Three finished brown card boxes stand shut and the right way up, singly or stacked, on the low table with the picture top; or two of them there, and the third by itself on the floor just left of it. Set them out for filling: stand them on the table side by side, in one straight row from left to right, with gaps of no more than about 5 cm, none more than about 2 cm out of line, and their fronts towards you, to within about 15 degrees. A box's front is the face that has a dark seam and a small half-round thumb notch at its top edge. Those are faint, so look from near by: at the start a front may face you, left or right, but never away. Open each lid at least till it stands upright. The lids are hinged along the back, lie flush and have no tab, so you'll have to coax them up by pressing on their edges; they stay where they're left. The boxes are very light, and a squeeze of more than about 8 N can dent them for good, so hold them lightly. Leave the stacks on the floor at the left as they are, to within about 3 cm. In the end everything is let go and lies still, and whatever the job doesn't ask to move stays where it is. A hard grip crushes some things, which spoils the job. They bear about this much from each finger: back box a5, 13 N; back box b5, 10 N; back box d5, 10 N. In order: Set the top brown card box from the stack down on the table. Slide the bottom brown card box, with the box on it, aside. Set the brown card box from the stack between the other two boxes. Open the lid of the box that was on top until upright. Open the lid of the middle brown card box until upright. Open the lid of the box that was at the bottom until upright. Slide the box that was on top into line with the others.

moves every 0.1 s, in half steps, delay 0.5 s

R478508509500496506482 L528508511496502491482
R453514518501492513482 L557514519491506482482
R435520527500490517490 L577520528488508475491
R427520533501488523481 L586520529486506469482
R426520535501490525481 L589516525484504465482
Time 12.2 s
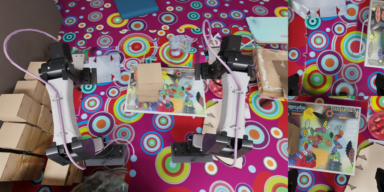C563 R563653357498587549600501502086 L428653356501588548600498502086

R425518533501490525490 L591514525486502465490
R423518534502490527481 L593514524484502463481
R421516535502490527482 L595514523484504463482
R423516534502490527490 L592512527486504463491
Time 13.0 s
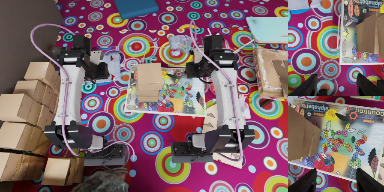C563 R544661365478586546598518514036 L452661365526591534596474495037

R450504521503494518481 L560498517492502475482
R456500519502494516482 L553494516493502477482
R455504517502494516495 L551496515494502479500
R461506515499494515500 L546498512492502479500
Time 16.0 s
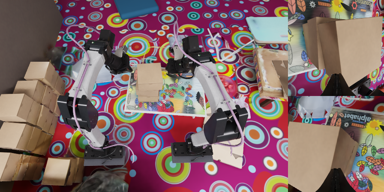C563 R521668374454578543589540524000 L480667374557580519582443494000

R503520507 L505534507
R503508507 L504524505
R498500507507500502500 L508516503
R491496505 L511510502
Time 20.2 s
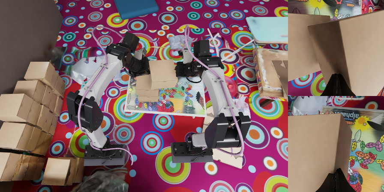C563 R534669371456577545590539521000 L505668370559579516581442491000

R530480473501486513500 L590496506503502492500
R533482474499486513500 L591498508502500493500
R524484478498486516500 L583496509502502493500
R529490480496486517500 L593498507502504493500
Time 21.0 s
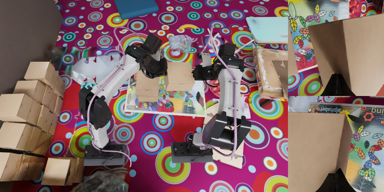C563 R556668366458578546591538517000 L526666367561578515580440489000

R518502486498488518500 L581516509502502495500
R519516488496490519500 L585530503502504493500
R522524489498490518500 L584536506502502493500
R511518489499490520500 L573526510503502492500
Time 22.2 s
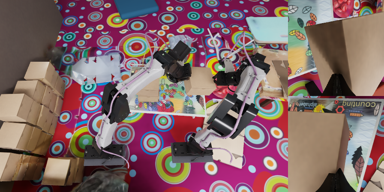C563 R581682362458579545591539516000 L551677365561578514579440487000

R477574502503496518500 L541580512508506486500
R477574501503496518500 L539578513508506486500
R473572498503496518500 L537578511508506486500
R471568496503496518500 L536574510506506487500
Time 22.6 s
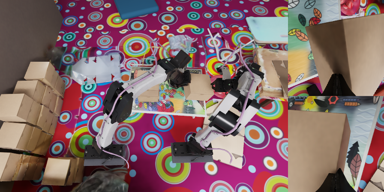C563 R581695362458579544590539516000 L552691364560579512580442488000

R471544496503496518500 L536550510508506486500
R467532493503496518500 L533540507508506486500
R465524488501496519500 L530532505508506486500
R472520487500498517500 L521532505505504492500
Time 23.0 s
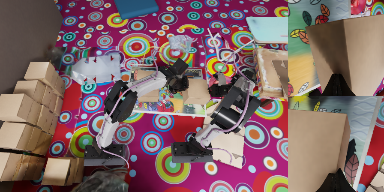C563 R581706362458579544591539516000 L552702365560579512580441488000

R479514491499498515500 L513530506503502497500
R481506495499498515500 L514522508
R485504495499498513500 L507526508502502499500
R489506494499498513500 L500530506501502502500
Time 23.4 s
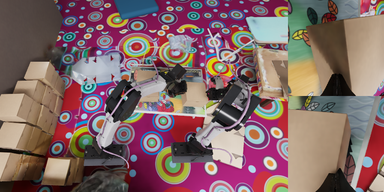C563 R581713362459579546591537517000 L552710364561579513580441488000

R493506494498500511500 L494534507500500504500
R494506496498498511500 L490536508
R499506496499500509500 L486536508498500507500
R503506497499500509500 L483534507498500507500
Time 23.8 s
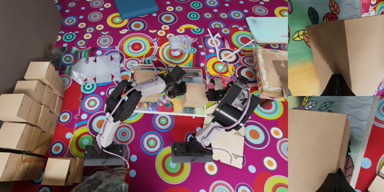C563 R582714362460579547592536517000 L552710365561578514579440487000

R503504497499500509500 L488530507498500507500
R499504496497498510500 L488530507500500506500
R497504497497498510500 L490528508
R495504498497498510500 L490528508
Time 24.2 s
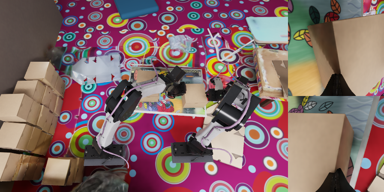C563 R582714362460579547592536517000 L551712364561578513579441488000

R496502500499498509500 L490524508
R496502500499498509500 L493524509
R495500498499498509500 L492522507
R492500497498498507500 L496520506
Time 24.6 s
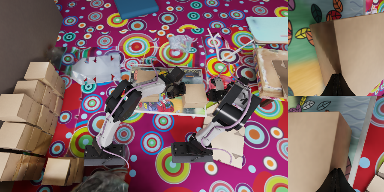C563 R583715362460579547592536517000 L551713364560579513580441488000

R492498497 L497516503
R495500498 L500508500
hold
hold
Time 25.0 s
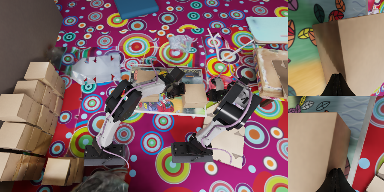C563 R583715362459578547591537517000 L550713364559579513580442487000

hold
hold
hold
R507496495 L489496498
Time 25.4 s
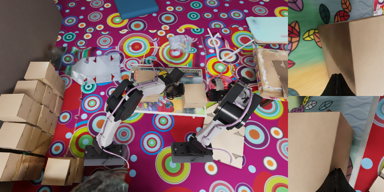C563 R582715362457578546590540518000 L550716365558580513581443487000

R512490493 L480492497
R516478492 L471478496
R516470492 L473454498
R512454498 L490414502504502494500
R509442501 L506386504503502492500
R484452504 L512368504503504492500
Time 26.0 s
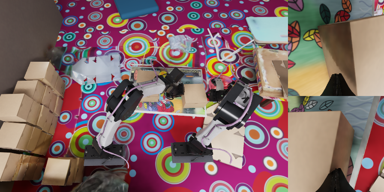C563 R583714361457578546590540517000 L548718364557581513582444488000

R462468502497500503500 L509360501502504493500
R445482498495500504500 L499364492499504496500
R434488500493500505500 L479372489497504497500
R434492502491502505500 L461378489497504497500
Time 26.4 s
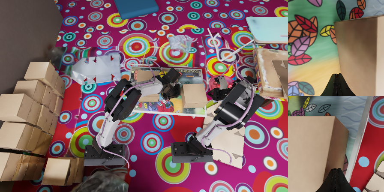C563 R587708362457578546590539518000 L545713365556582513583445489000

R441492504493504505500 L453390488495504498500
R447492508494504502500 L435406493497504497500
R449494507496504501500 L424422493498506494500
R452494508 L415436492498506494500
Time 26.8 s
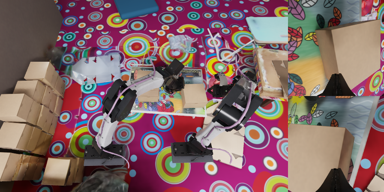C563 R579705363455578544589541519000 L546698367557581513582444488000

R451496506497506499500 L408452491498508494500
R452496508497506499500 L412464489497508493500
R452498510497506497500 L416470488497510493500
R455500511497506497500 L417468491499510492500
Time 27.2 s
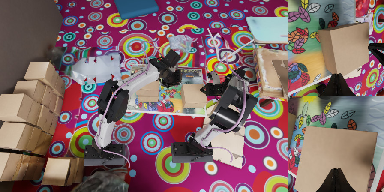C563 R570704364451577541587545518000 L536688370557581513582444489000

R455504511497506497500 L420466493501510491500
R457504510497506497500 L419466491501510491500
R455506511499506496500 L420466488501510491500
R456506513499506496500 L420466488500510489500
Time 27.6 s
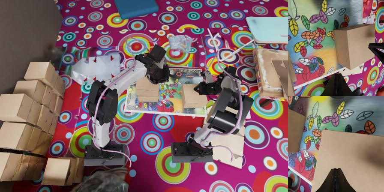C563 R562703365450577539586547518000 L523687371557581511582443491000

R458506512499506496500 L421468486500512489500
R459506516500506496500 L421472486500512489500
R458510514500506496500 L421474486500512489500
R458510514500506496500 L425478484500512489500
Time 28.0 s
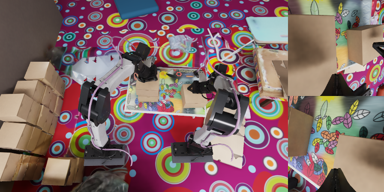C563 R553704366448577536585549517000 L508687374559580511581442491000

R459512516500508496500 L433492483502510489500
R458514519501508497500 L440510483501510487500
R460516518501508497500 L450520481501510487500
R460520518499508498500 L469532486505510485500
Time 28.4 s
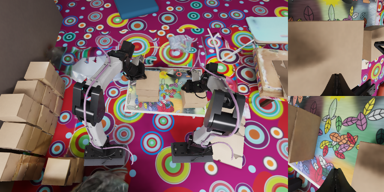C563 R545706368447578533584551517000 L493687377560579510580441491000

R460524518499506498500 L488544492507508484500
R462524517499506498500 L502552495507508484500
R475520514500506496500 L509534501508506486500
R482516514500508496500 L511528506508504486500
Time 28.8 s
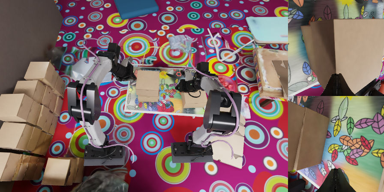C563 R536707369445578532584552517000 L479693377562578509578438491000

R484516513500508496500 L511522506508504486500
R483516511501506497500 L512522504504502488500
R485514510503506497500 L510522503502502489500
R489512511503506497500 L511516502502502489500
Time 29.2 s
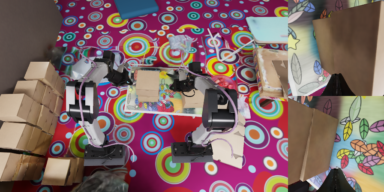C563 R529709370444578530583554516000 L477703375565576508576436489000

R491512510502506495500 L511510500502502489500
R493514509502504495500 L510506498501502491500
R493512509502504495500 L510506498501502491500
R494510511505504496500 L509506496501502491500
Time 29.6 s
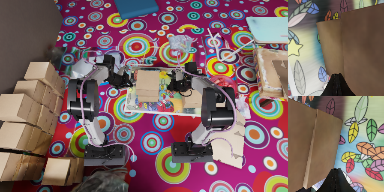C563 R526710371444577529583554514000 L477708376566574510575435487000

R494508511505504496500 L509508495498502490500
R496506512505504496500 L509502495498502490500
R499506509505504496500 L509496496498502490500
R499506509504504494500 L509490495499502492500
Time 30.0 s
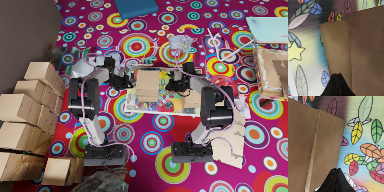C563 R524711371444578528583555514000 L477711377567573511574434486000

R502504510507504495500 L509490495497502493500
R502504510507504495500 L508490493497502493500
R503504507505504496500 L510490492497502493500
R501504504 L508492493497502493500
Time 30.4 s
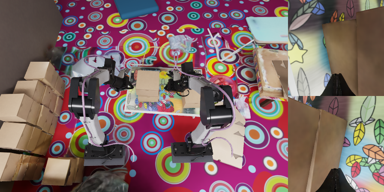C563 R523711371444578528582555513000 L477713377568573511574434486000

L506494493
L502496495
L500498496
hold
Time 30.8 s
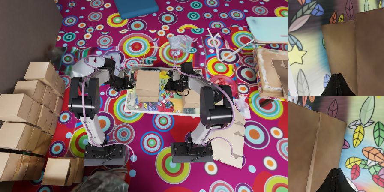C563 R523712372445578530583554513000 L478713377569572511573433485000

hold
hold
hold
hold
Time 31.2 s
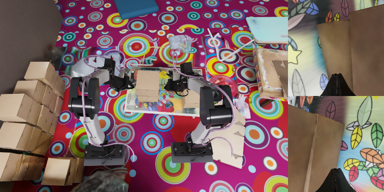C563 R524712373446578531584553513000 L478712376571570510571431486000

R491506505 L505510507
R481516512 L511520513
R475526512 L518528512
R472536511 L523534510501498502500
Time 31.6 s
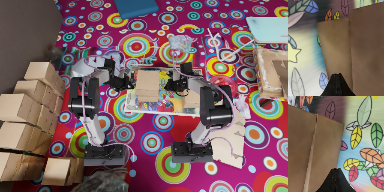C563 R523712373446578531584553513000 L478712376571570510571431486000

R474532506 L527524504
R475524501 L530520499
R475512503501500502500 L530512501502498499500
R474504506501498504500 L529506504
R479500506502498506500 L526500505503498497500
R481498505502496506500 L523498504
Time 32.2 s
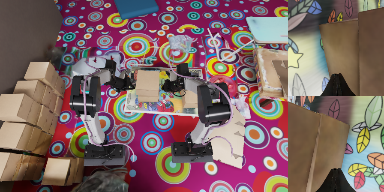C563 R518716373446578530584553514000 L481716376571570509570430486000

R472498500502496506500 L510496498503500497500
R462496496503494507500 L502496493
R448496488503494507500 L487496484
R434496480503492507500 L473494476
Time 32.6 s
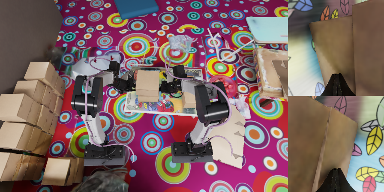C563 R515717373445578530583553515000 L484717376571569509570430486000

R425494471501492508500 L466490473
R427490466499494509500 L465482471505504496500
R432486469502496510500 L469478469505506496500
R435484472502496510500 L473478470504508494500
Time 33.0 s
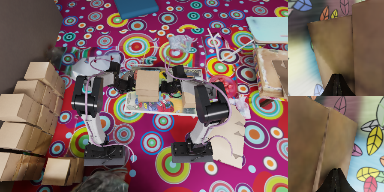C563 R513717372446578532584553514000 L482718374571569510570430488000

R450484483502498510500 L489478476504508494500
R457484489502498510500 L494478479504508494500
R460482490504498509500 L498476477506508493500
R465482492504496509500 L502476482504506494500
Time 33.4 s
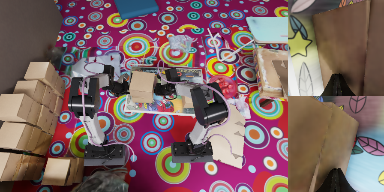C563 R505718368445578531584553515000 L474719371571570510571430490000

R470482495503494507500 L508476486503506492500
R478482500503494507500 L514478492503506492500
R486486501504496505500 L511478496504504494500
R492488501503498503500 L506480500505502496500
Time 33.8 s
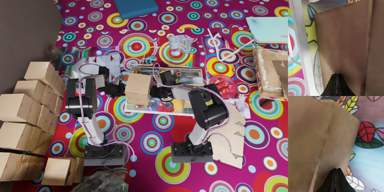C563 R500718365445578531583553514000 L469719369570571510571431488000

R496492501 L503482501
R503494501503500501500 L501482502506500498500
R504496500502500499500 L498484501
R511496500 L496484501504500500500
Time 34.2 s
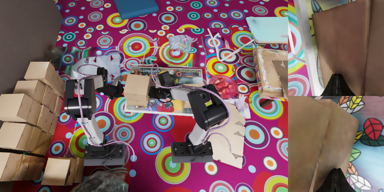C563 R500718365445578530583553514000 L469719368570571509571431488000

R515496501499502498500 L492484501
R515496501 L494484502
R511496502 L496484501
R510496503 L499484503
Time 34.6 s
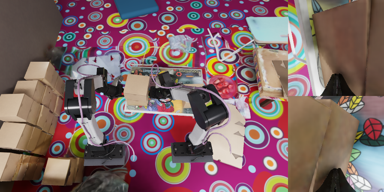C563 R500718365445578530583553514000 L468719368570571509571431487000

R510494503 L500484504
R508494503 L500484504
R508494503 L500484504
R506494504 L500486504
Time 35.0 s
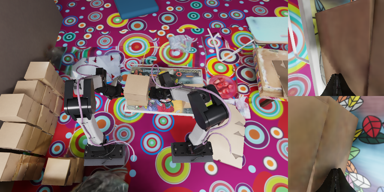C563 R500718364445578530584553513000 L467719367570571509571431488000

R503496503 L500488504
L501494504
hold
hold
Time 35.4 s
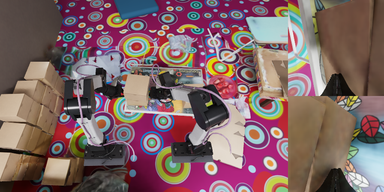C563 R501718364446579530584553513000 L467719367570571510571431487000

hold
hold
hold
hold
